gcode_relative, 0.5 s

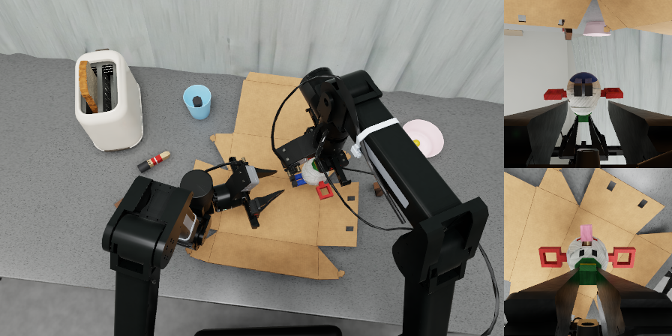R 388 -106 226, -1 -1 -100, -96 -28 1, 18. L 367 -13 160, 30 -95 -8, 95 30 -1, 46. Camera 60 52 956, 40 -2 -92, -2 -100 1

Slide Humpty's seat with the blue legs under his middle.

T1 G91 G1 X0.1 Y-0.4 Z0.0 A-0.2 B0.0 C0.0 S0.0
T2 G91 G1 X-0.5 Y-0.7 Z-1.7 A0.0 B0.0 C0.0 S45.6
